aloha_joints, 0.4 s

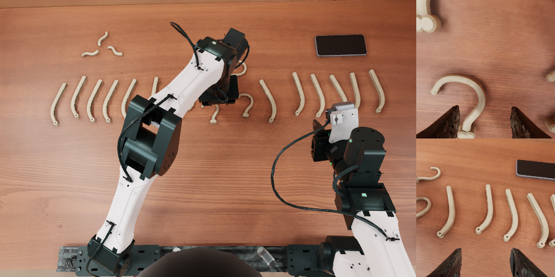R joints -1 52 21 -2 -7 -5, 302 -237 155, 84 10 -53, 13 -99 1, 39. L joints -31 141 120 -68 -1 -34, 415 9 37, 1 0 -100, 7 -100 0, 40. Camera 13 11 930, 31 3 -95, 0 -100 -3
[-0.545, 2.465, 2.095, -1.184, -0.014, -0.602, 0.43, -0.023, 0.901, 0.368, -0.031, -0.126, -0.094, 0.42]

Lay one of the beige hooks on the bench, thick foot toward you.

[-0.545, 2.463, 2.021, -1.118, -0.016, -0.603, 0.42, -0.043, 1.382, 0.770, -0.258, -0.066, -0.184, 0.42]
